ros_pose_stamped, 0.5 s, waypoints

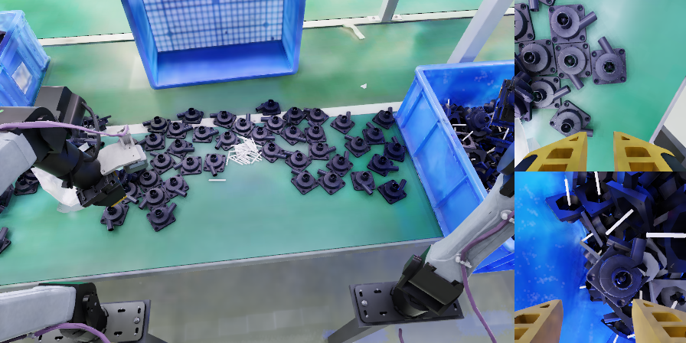R 378 -606 160, 52 -23 -82, -76 30 -57, 42. L 219 249 154, 14 -26 -96, -89 -47 0, 13. Camera -126 -2 719, 55 -4 -84, -7 -100 0
right_pose: {position: {x: 0.3785, y: -0.6061, z: 0.1602}, orientation: {x: -0.534, y: 0.790, z: -0.254, w: 0.160}}
right_gripper: {position: 0.0421}
left_pose: {position: {x: 0.2195, y: 0.2491, z: 0.1537}, orientation: {x: 0.846, y: -0.511, z: 0.128, w: 0.077}}
left_gripper: {position: 0.0134}

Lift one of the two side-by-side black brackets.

right_pose: {position: {x: 0.3965, y: -0.4647, z: 0.2174}, orientation: {x: -0.748, y: 0.597, z: -0.257, w: 0.138}}
right_gripper: {position: 0.0414}
left_pose: {position: {x: 0.2195, y: 0.2490, z: 0.1537}, orientation: {x: 0.847, y: -0.511, z: 0.129, w: 0.077}}
left_gripper: {position: 0.0135}
